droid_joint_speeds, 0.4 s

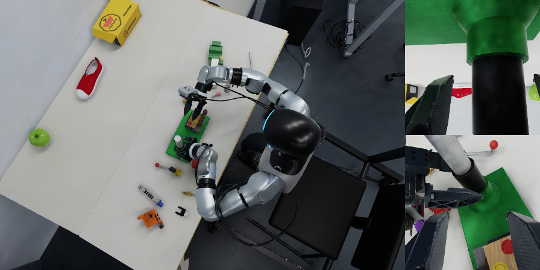R joints -80 -32 39 39 43 46 68, 353 9 146, -2 89 -45, 88 -20 -44, 41. L joints -63 63 -69 -24 73 -6 -60, 336 119 70, 73 0 -69, -1 100 -1, 58. Camera 156 274 1159, 11 -21 -97, -88 -47 0

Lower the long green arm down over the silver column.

[0.07, -0.06, -0.06, -0.16, 0.05, 0.09, -0.14, 0.37, 0.00, 0.07, 0.04, -0.15, -0.05, 0.01, -0.09, 0.27]
